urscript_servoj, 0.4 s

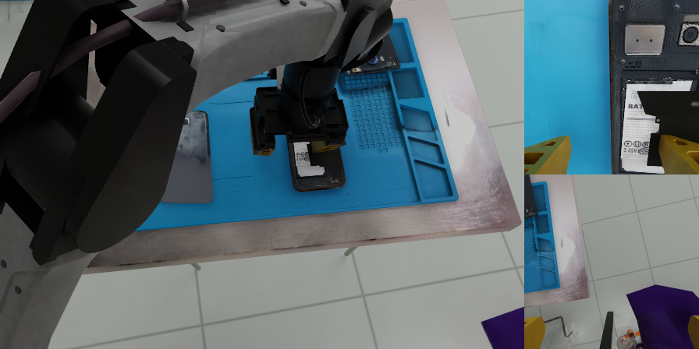R joints -13 77 98 -84 -6 -11, 277 -354 320, 47 1 -88, 1 -100 -1, 94. L joints -41 134 108 -69 0 -49, 323 27 27, -6 7 -100, 14 -99 -7, 57. Camera 42 61 570, 40 1 -92, 3 -100 1
servoj([-0.2273, 1.3434, 1.7075, -1.4591, -0.1086, -0.1981]) # right
rq_move(0) # right
servoj([-0.7204, 2.3446, 1.8854, -1.2023, -0.0039, -0.8638]) # left
rq_move(101) # left

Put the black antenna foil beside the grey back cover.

servoj([-0.7338, 2.3186, 1.9306, -1.2007, 0.0114, -0.8763]) # left
rq_move(102) # left
